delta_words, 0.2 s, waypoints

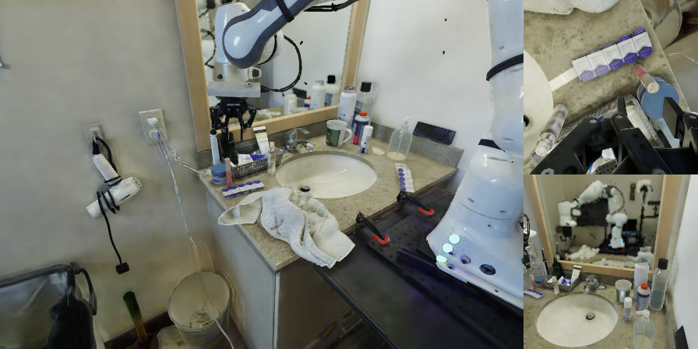R -87 303 750, -3 100 0, -100 -3 -4, 40. Camera 498, 0 51 86, 100 0 0

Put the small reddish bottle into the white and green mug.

R left 13 down 12 away 3 cw 3 tipright 1 open 1
